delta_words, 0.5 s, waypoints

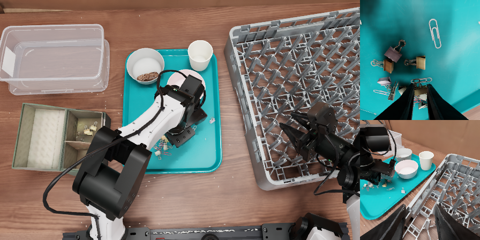R 260 702 219, -62 40 67, 74 1 67, 39. L -25 868 226, -5 100 -5, 63 -1 -78, 18. Camera 906, -1 95 30, 100 1 0

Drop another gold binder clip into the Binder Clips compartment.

R right 0 tipaway 0 open 1 L right 8 up 33 away 6 tipaway 2 tipright 3 close 4
